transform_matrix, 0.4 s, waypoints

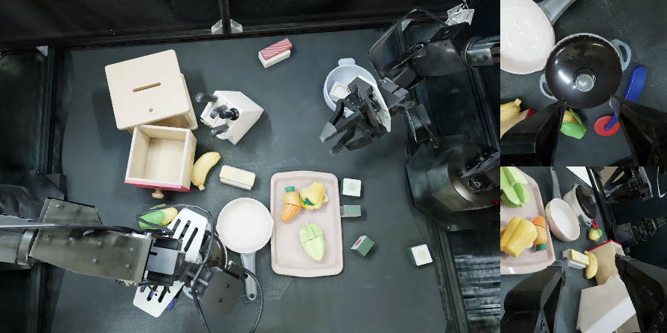R 75 -183 146, -59 77 -25, 27 48 83, 48. L -107 97 129, -6 -8 -99, -86 51 1, 47. Camera -97 -12 714, 24 -3 -97, -9 -100 1
right matrix: -0.763 0.270 -0.588 0.075 -0.423 0.480 0.769 -0.183 0.489 0.835 -0.252 0.146; gripper: 0.048
left matrix: -0.506 -0.861 -0.060 -0.107 -0.857 0.509 -0.082 0.097 0.102 0.010 -0.995 0.129; gripper: 0.047

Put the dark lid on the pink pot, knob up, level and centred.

right matrix: -0.762 0.270 -0.588 0.075 -0.423 0.481 0.768 -0.183 0.490 0.834 -0.252 0.146; gripper: 0.049
left matrix: -0.499 -0.864 -0.068 -0.106 -0.857 0.504 -0.110 0.096 0.129 0.003 -0.992 0.176; gripper: 0.048
